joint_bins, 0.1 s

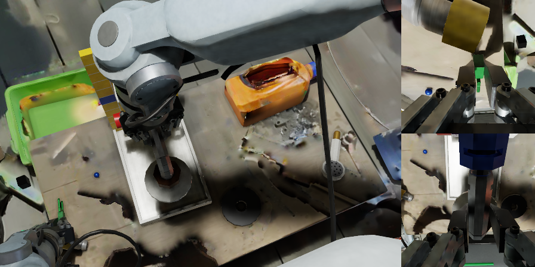R joints 71 76 -101 105 -156 -20 55, 393 -15 262, 3 0 -100, -1 -100 0, 22. L joints 9 -21 66 -120 84 -16 43, 402 216 15, 49 -13 -86, 24 97 -1, 10. Camera 100 30 984, 35 -15 -92, -39 -92 0

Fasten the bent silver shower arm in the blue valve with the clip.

128 128 128 128 128 128 128 0 126 131 126 124 125 125 130 0
